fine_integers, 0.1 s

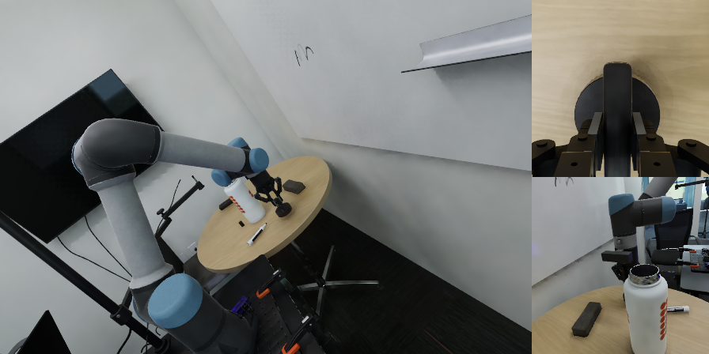R 542 -120 77, 0 1 -100, 43 -90 0, 17. Camera -391 -524 578, 86 35 -36, 11 -83 -55
54150,-11978,7667,-30589,-6925,-64,1684

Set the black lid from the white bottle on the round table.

54143,-11982,6679,-30594,-6917,-78,40
